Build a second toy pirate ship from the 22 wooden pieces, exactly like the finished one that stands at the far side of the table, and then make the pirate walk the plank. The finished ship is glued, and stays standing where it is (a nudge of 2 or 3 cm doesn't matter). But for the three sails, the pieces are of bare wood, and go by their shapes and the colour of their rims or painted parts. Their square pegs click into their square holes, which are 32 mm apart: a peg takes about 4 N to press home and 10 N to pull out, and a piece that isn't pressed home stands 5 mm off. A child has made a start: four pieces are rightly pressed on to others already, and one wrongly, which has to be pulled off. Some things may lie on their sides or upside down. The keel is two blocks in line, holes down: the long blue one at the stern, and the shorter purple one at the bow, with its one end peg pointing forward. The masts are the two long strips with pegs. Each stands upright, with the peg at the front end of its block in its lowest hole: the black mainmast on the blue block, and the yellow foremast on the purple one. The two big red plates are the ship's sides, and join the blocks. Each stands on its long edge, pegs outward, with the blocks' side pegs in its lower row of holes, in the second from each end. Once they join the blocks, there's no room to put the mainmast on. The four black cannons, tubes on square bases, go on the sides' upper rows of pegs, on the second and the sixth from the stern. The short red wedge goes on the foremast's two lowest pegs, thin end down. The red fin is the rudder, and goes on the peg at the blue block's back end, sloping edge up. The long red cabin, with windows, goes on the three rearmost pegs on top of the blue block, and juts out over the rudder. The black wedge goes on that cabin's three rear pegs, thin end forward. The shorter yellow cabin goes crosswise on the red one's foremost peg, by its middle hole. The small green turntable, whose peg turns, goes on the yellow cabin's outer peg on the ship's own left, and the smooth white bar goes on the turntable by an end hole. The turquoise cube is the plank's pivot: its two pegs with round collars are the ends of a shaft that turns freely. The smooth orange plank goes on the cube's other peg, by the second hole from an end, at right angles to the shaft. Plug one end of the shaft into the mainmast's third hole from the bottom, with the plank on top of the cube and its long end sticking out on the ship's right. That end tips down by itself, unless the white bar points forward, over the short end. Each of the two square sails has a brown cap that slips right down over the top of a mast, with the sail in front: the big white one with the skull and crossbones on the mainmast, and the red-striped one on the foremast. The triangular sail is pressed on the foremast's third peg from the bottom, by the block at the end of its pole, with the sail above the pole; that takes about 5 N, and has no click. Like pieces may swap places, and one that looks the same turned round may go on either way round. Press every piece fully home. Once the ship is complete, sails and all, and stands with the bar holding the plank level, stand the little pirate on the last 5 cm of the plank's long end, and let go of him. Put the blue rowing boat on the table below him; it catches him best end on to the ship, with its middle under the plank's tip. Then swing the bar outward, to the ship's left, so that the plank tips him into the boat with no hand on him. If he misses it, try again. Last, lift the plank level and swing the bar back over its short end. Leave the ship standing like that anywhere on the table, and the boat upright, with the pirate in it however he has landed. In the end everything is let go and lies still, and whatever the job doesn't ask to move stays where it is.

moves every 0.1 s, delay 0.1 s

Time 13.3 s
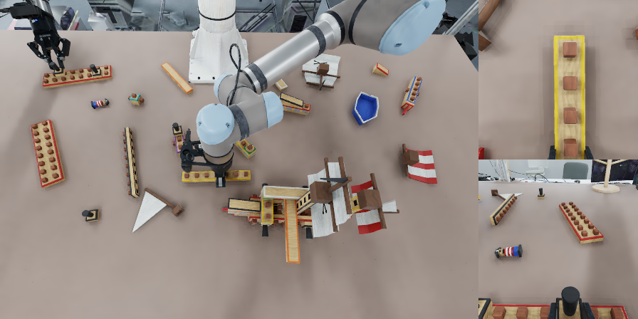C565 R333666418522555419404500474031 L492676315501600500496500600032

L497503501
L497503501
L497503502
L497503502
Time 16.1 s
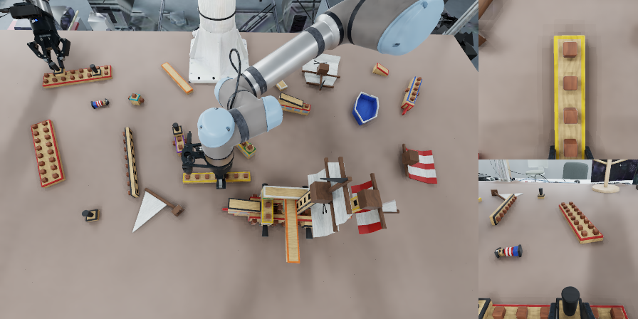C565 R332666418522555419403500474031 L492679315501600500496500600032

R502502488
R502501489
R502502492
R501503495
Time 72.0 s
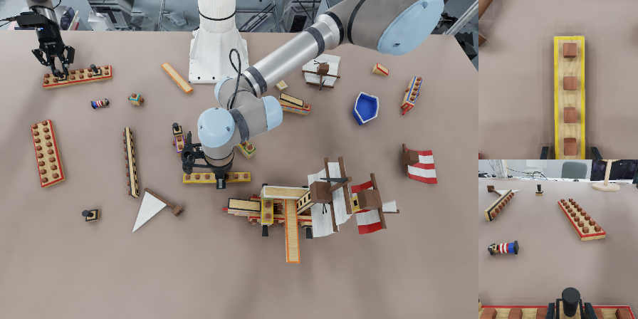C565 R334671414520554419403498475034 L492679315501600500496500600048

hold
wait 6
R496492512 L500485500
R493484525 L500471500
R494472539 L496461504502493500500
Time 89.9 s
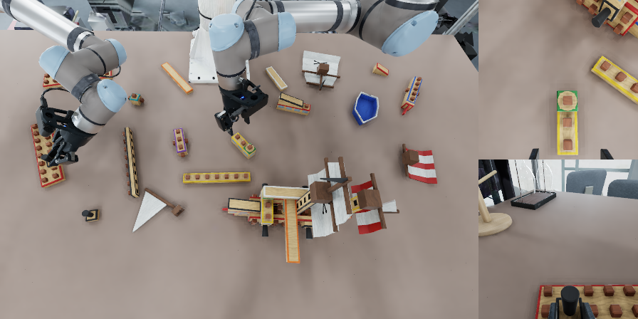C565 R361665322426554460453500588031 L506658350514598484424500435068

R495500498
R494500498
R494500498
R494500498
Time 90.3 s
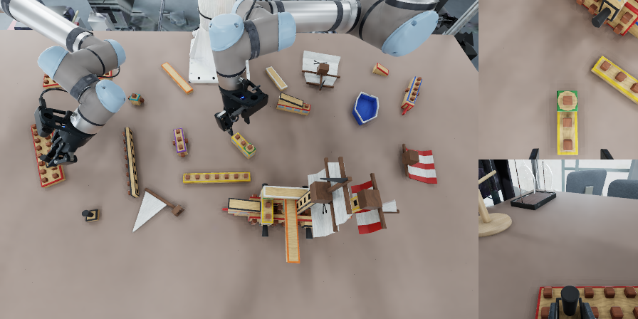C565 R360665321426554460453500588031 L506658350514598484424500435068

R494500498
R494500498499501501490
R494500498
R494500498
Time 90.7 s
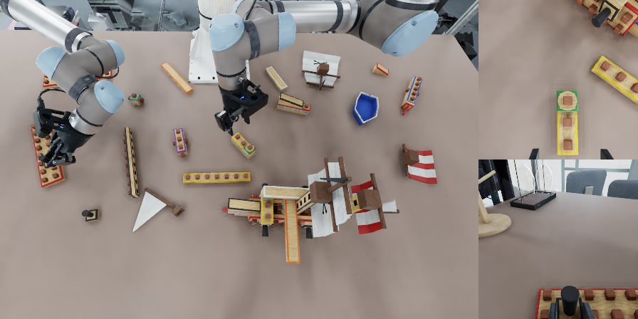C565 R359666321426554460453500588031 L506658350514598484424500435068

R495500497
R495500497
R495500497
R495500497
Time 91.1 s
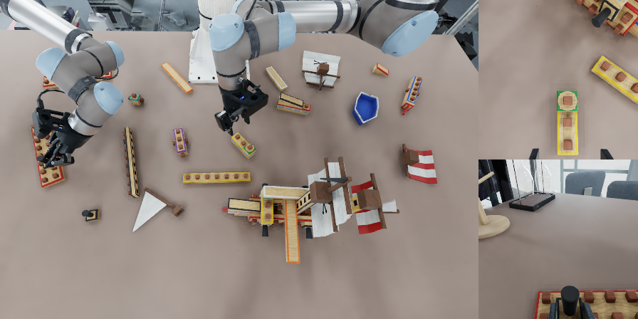C565 R358666320425553461454500589031 L506658350514598484424500435068

R495499498
R495500498
R496501499
R497502499
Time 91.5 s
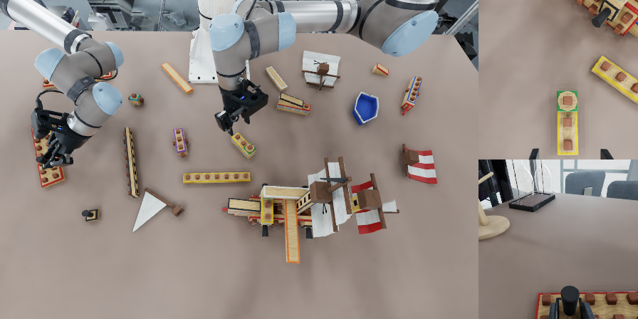C565 R358666320425553461454500589031 L506658350514598484424500435068

R497503499
R498504499
R498504499
R499504499
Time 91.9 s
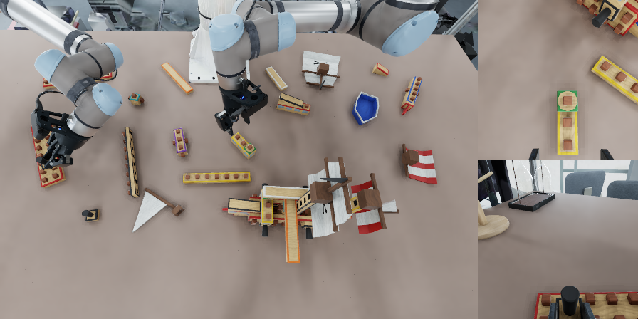C565 R357667320425553461454500589031 L506658350514598484424500435068

R499504500
R500504500
R500504500
R500504500
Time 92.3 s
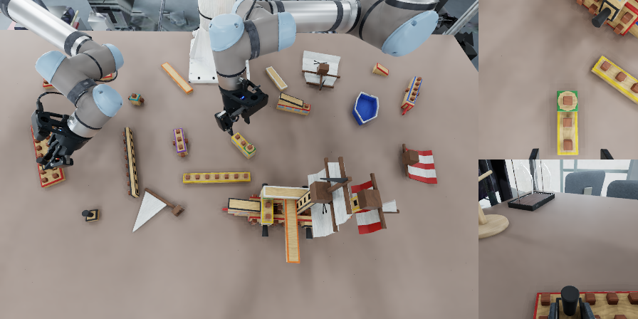C565 R357667320425553461454500589031 L506658350514598484424500435068

R500504500
R500503500
R500503500
R500503500
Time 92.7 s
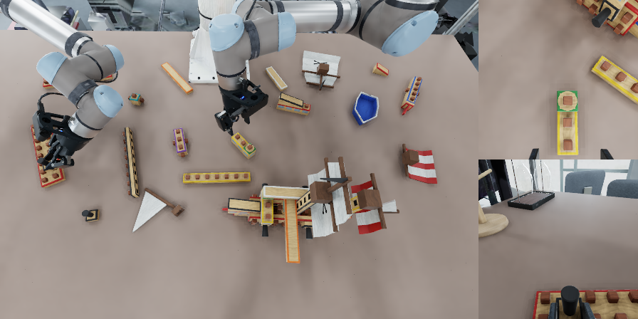C565 R357668320425553461454500589031 L506658350514598484424500435068

R500503500
R500502500
R500502500
hold
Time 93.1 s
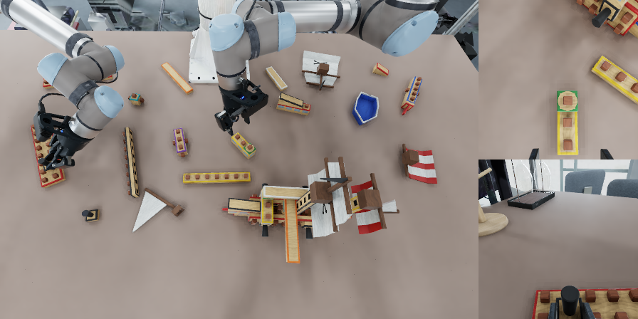C565 R357669320425553461454500589031 L506658350514598484424500435068

R500502500
R500502499
R500502499
R500503500
R500503500
R500504500
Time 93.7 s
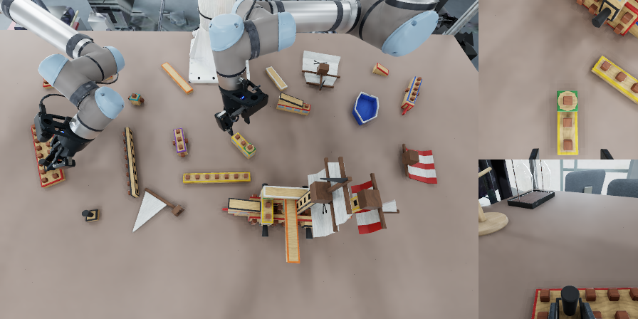C565 R357670320425553461454500589031 L506658350514598484424500435068

R500503500
R500503500
R500503500
R500503500
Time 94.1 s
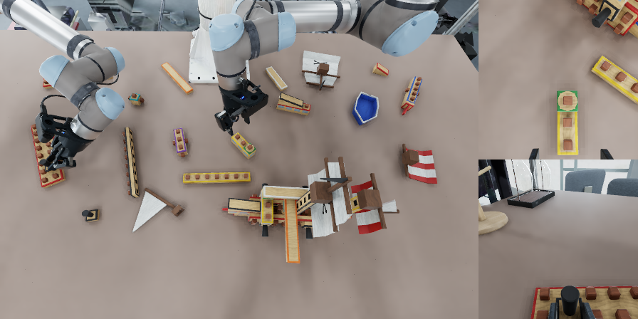C565 R357670320425553461454500589031 L506658350514598484424500435068

R500503500
R500503500
R500502500
hold
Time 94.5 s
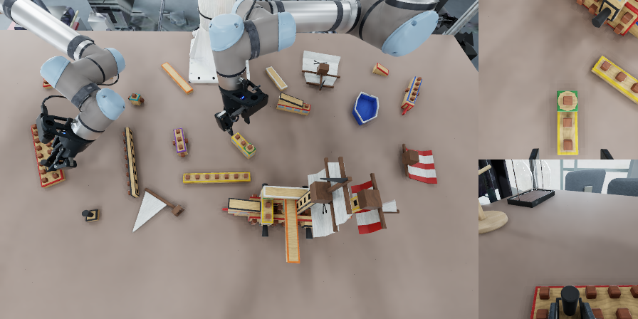C565 R357671320425553461454500589031 L506658350514598484424500435068

R500502500
hold
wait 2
R500501500
hold
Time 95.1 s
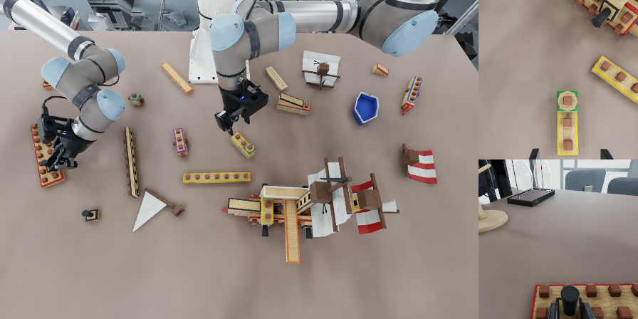C565 R357672320425553461454500589031 L506658350514598484424500435068

R500501500
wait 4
R500499500
R500498501
R500497501
R500497501
R500497501 L504513494500500500476
R499498501 L509525488499500500476
L512534485499500500476
L514538483
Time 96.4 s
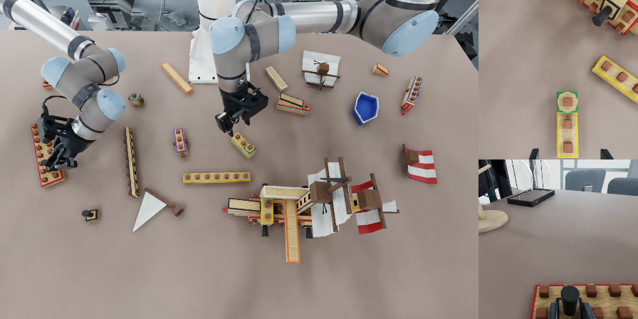C565 R357671320425553461454500589031 L507662349514598484424500435059

L512537485500500500485
L510535488
L507529491
L505524494
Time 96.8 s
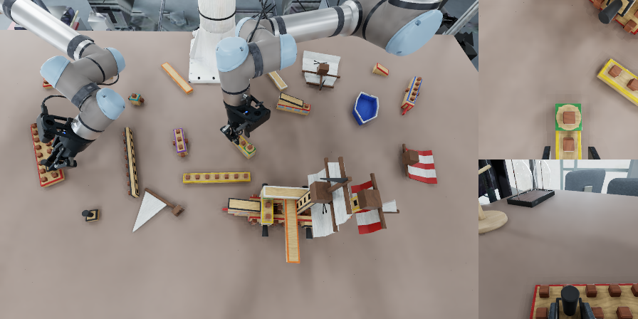C565 R357671320425553461454500589031 L510671345514598484424500435044

L504516496
L503510497
L502506498
L501503499
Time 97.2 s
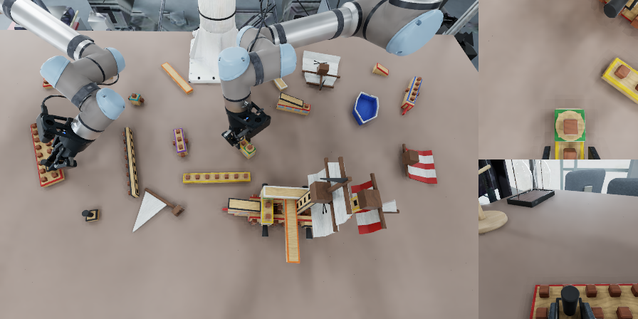C565 R357671320425553461454500589031 L510674345514598484424500435044

L501502499
hold
hold
hold
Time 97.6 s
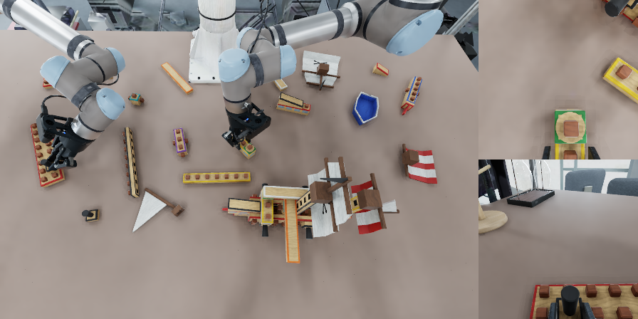C565 R357671320425553461454500589031 L511675344514598484424500435044

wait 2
R500500500500500500514 L500499500500500500460
L500499500500500500460
L500499500500500500460
hold
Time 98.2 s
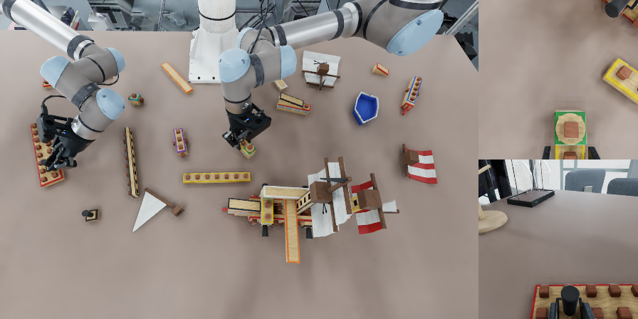C565 R357671320425553461454500589033 L511675344514598484424500435034

L499499500500500500466
R500500500500500500489 L499500500500500500469
R500500500500500500490 L499500500500500500469
R500500500500500500490 L499500500500500500469
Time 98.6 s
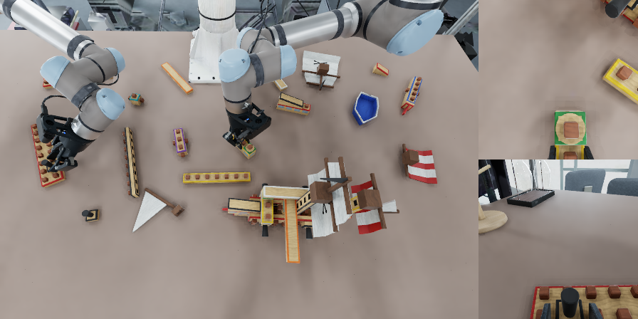C565 R357671320425553461454500589045 L511675344514598484424500435031

hold
hold
hold
hold
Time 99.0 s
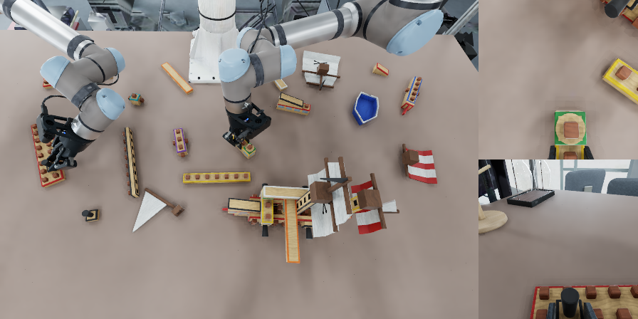C565 R357671320425553461454500589034 L511675344514598484424500435031

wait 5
R511492505 L500487501
R522485511 L500473501
R537476517503497498500 L507460505500492502490
R548471521507493496500 L515452509500485503490
R562472515515484492500 L530455518500472505490
R573475509522475489500 L543460526501461507490
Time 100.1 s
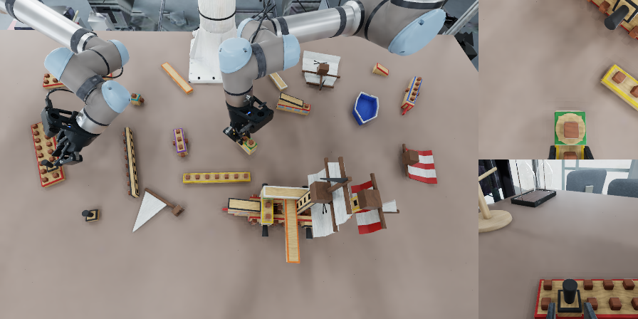C565 R366665324427556460451498587034 L512665346513598485429499429031

R578482499526467486500 L551468531502453507490
R581487491527461485500 L555473534502449507490
R579492484525456484500 L555479535502446507490
R576495480523454484500 L555482535502445506490
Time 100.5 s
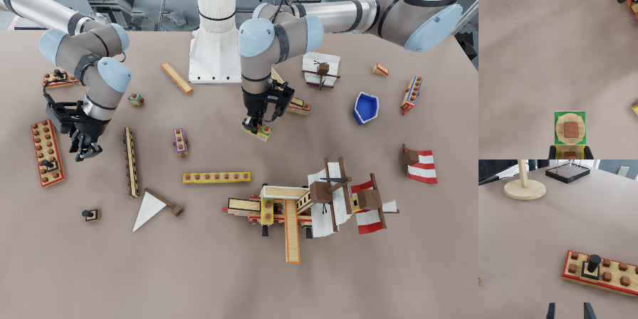C565 R385662323447573457428488568034 L524658353512599492462497408031

R574498478519451485500 L554485535503444505490
R572499476515450485500 L554486534503444504490
R570501475511448485500 L553488534504444503490
R568502474507448485500 L553489534504444502490
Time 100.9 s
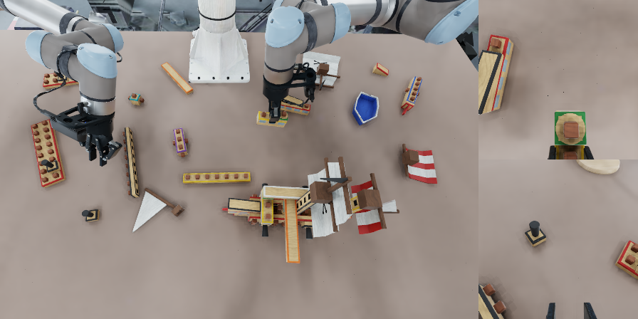C565 R403662318476585454406491532034 L537655362510600499508498400031

R568503473503447486500 L553490534504444500490
R567503472499447486500 L553491534504444499490
R569504470494447486500 L554493535505444498490
R571504469491447486500 L555494536505444497490
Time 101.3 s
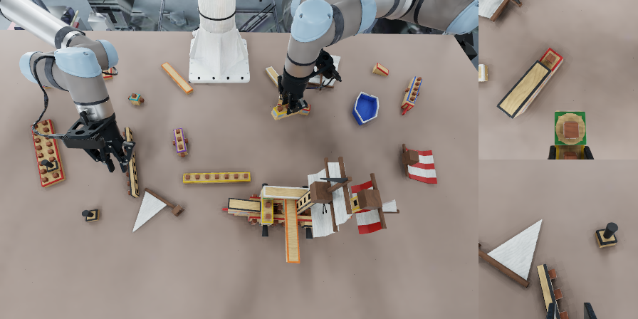C565 R417663312504588453400501494034 L548653369508599506548501412031

R573504467486449486500 L556496538505444496490
R575505466483451486500 L558497539505445495490
R569504468482458487500 L556505539505448495490
R563504471483464489500 L553513538505450494490
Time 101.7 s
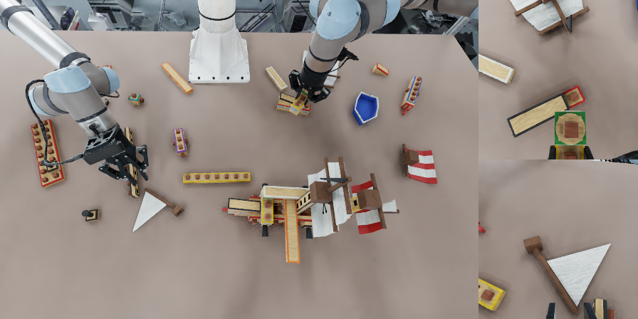C565 R437665303538580453415510448034 L564652379507599515585502448031

R545502479487475492500 L537523529504463496490
R529501486491484495500 L522531520503475497490
R515500492495491497500 L510526512502486498490
R507500496498496498500 L504520507501493499490
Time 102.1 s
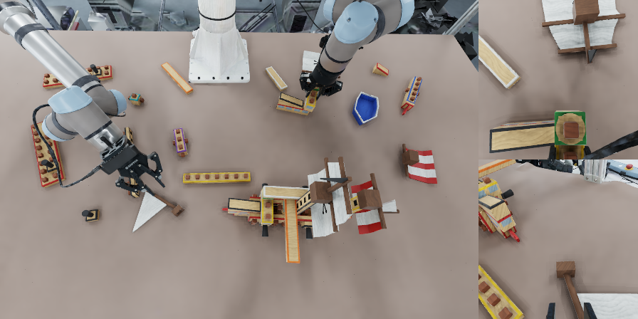C565 R448665298553572455428509431034 L572657386505598519597500475031

R503500498 L502512504500497499490
L501506502
L501503501
L501502501
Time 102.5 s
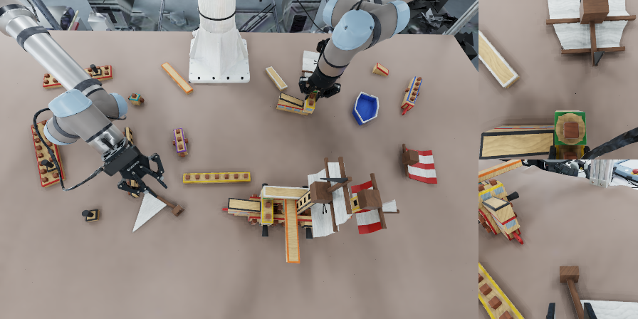C565 R449665298554571455430509430034 L572660386505598520597500478031

hold
hold
hold
hold
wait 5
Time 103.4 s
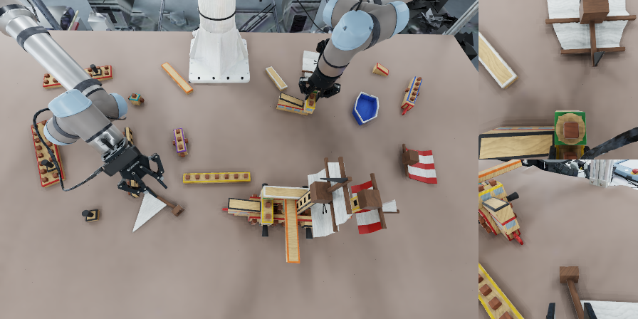C565 R449665298554571455429509430034 L572661387505598520597499478031

hold
L500501500
L500502501
L501503501
L501504502
L501504502
L501504502
L501504501
L501504501
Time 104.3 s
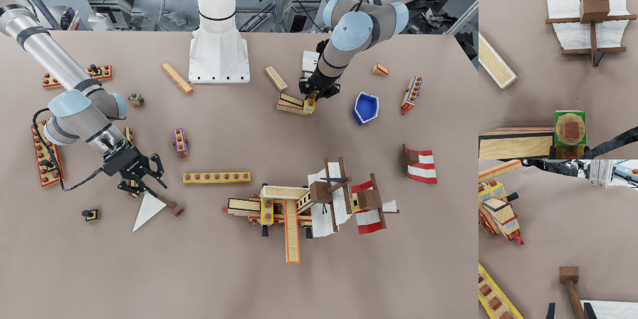C565 R449665298554571455429509430034 L572661387505598520597499478031

L501505501
L501505501
L501505501
L501505500
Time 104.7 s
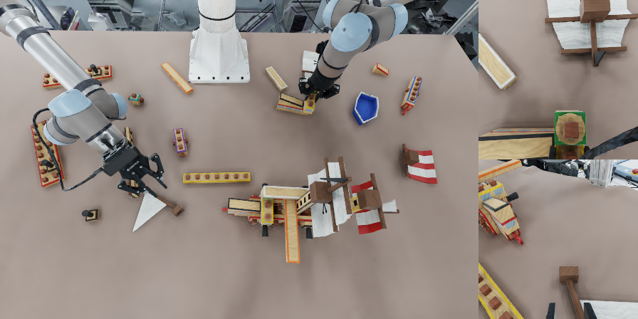C565 R449665298554571455429509430034 L573662387505598520597499478031

L501505500
L500505500
L500504500
L500504500
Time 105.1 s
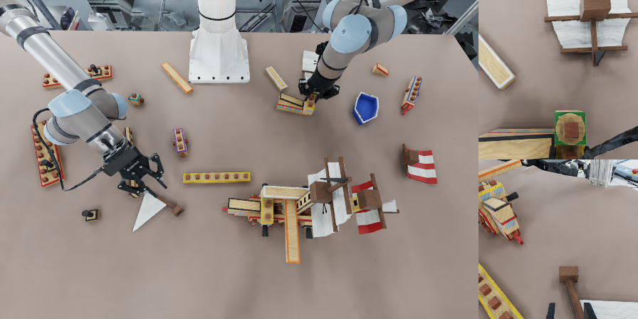C565 R449665298554571455429509430034 L573663387505598520597499478031

L500504500
L500503500
L500503500
L500503500
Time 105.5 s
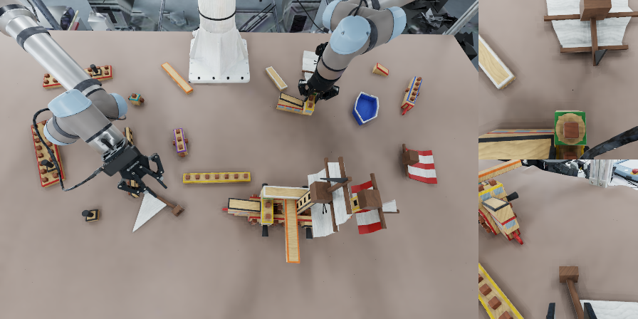C565 R449665298554571455429509430034 L573664387505598520597499478031

L500503500
L499503500
L499502500
L500500500
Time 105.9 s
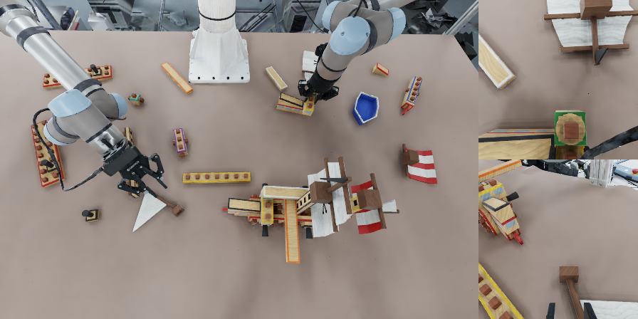C565 R449665298554571455429509430034 L573664387505598520597499478031

L500500500
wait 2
L500499500499500500490
L500500500498500501490
L501501500
L501501501497500501490
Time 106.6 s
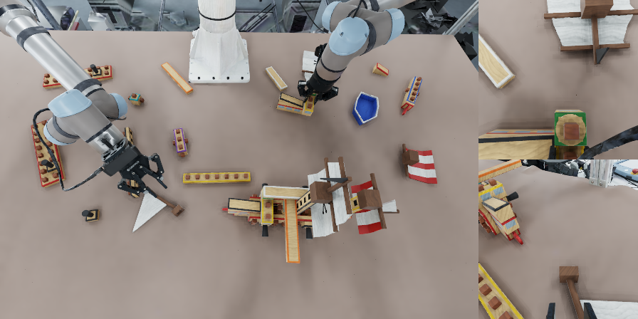C565 R449665298554571455429509430034 L573665387505598519597499478031

L501502500
L501502500
L501503499
L500503499
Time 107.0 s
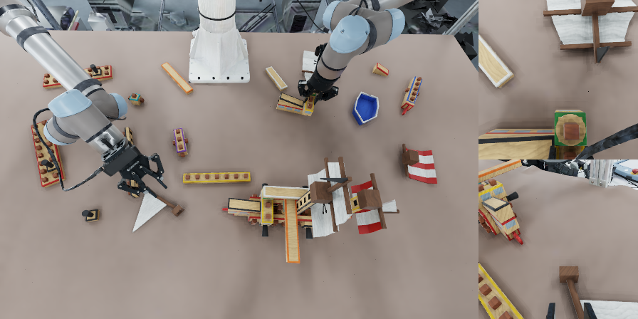C565 R449665298554571455429509430034 L573665387504598517597499478031

L499503499
L499504500
L499504500
L498503501
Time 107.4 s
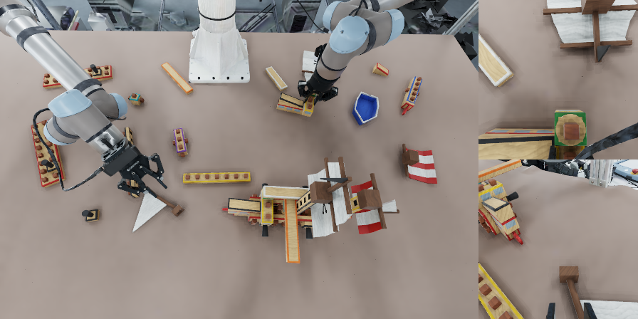C565 R449665298554571455429509430034 L573666387504599517598499478031

L499503502
L500502502
L501502501
hold
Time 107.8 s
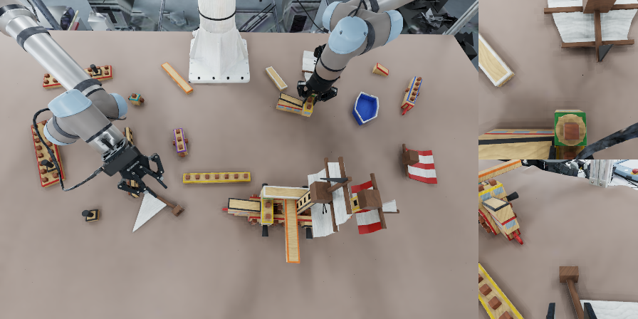C565 R449665298554571455429509430034 L572666387504599516597500478031

L502501500
L502501500
hold
hold
hold
hold
L500500500
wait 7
L499501500
L499502500
L499503500
L500503500
L500503500
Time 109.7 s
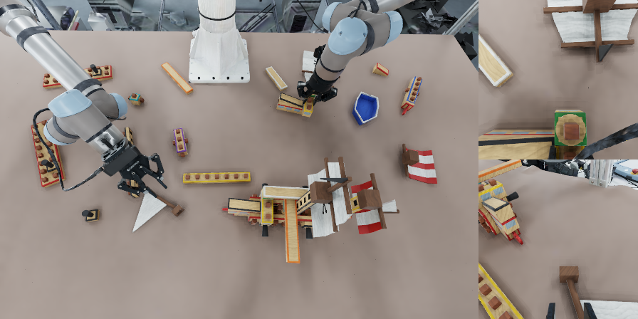C565 R449665298554571455429509430034 L573667387504599517598499478031

L500502501
L500502501
L500500500
hold
L500499500
L501498500
L501497500
L501497500
R509506490499500500511 L501498500
R518512481499500501511 L501498500
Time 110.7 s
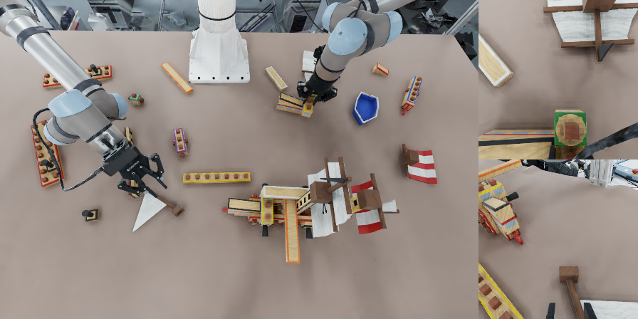C565 R449665298554571455429509430034 L572667387504599517597499478031

R523517475499500501511
R525520472500500501511
R524522475
R521522477
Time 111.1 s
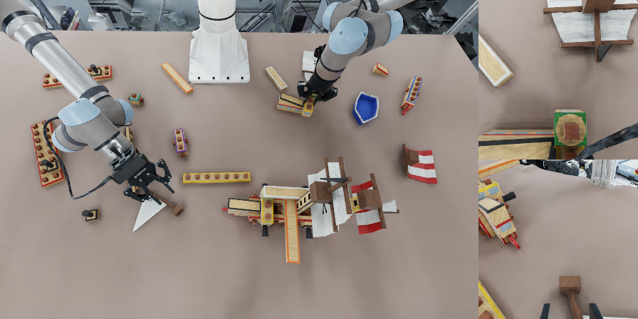C565 R454669293554571455429509430045 L573666387504599517597499478031

R517519482
R513516486
R508511491
R505507495
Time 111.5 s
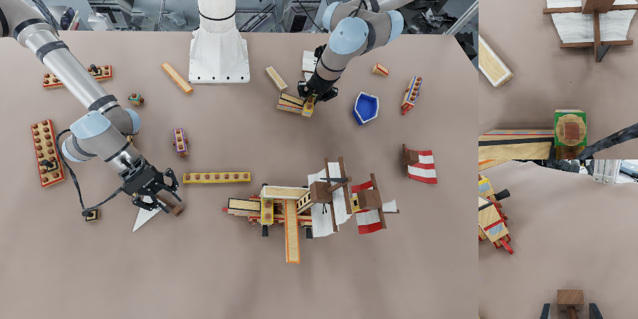C565 R458674288554571455429509430045 L573666387504598517597499478031

R503504497
R501502499
hold
hold
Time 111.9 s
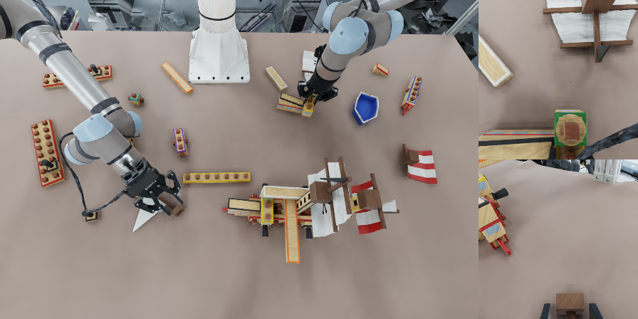C565 R459675287554571455429509430045 L573666387504598517597499478031

hold
R500501500500500500460 L500501500500500500514
R500501500500500500460 L500501500500500500512
R500500500500500500460 L500501500500500500512
